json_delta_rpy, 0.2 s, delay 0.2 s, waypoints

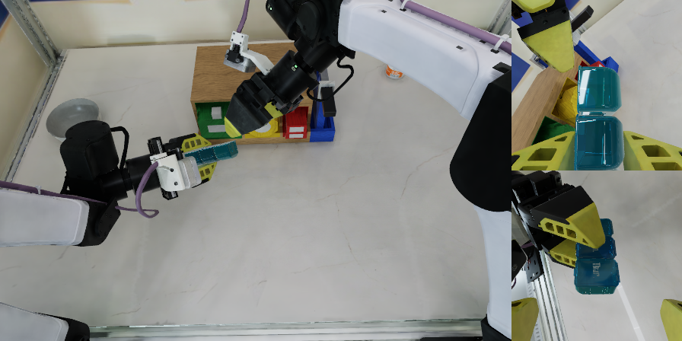R 330 52 178, -24 69 -69, 73 -34 -60, 79. L 311 116 127, 45 -87 -22, -72 -21 -66, 28. Camera -41 14 619, 54 4 -84, -1 -100 -5

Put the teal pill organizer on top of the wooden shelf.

{"right": {"position": {"x": -5.6, "y": 3.4, "z": -5.7}, "rotation": {"roll": 0.4, "pitch": 3.4, "yaw": 0.3}}, "left": {"position": {"x": 1.4, "y": -5.9, "z": 5.3}, "rotation": {"roll": -0.7, "pitch": -1.3, "yaw": -2.1}, "grip": 0.00}}
